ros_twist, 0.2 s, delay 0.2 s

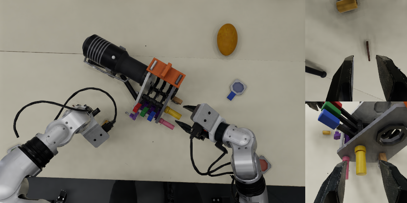R 289 -63 134, 43 76 -48, 87 -49 2, 38. L 293 211 72, 25 13 -96, -66 74 -7, 26. Camera 144 13 840, 25 1 -97, 3 -100 0

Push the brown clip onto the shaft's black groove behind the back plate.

right_twist: {linear: {x: 0.000, y: 0.000, z: 0.000}, angular: {x: 0.00, y: 0.00, z: 0.00}}
right_gripper: {position: 0.037}
left_twist: {linear: {x: 0.008, y: 0.017, z: -0.020}, angular: {x: 0.20, y: -0.09, z: 0.15}}
left_gripper: {position: 0.026}
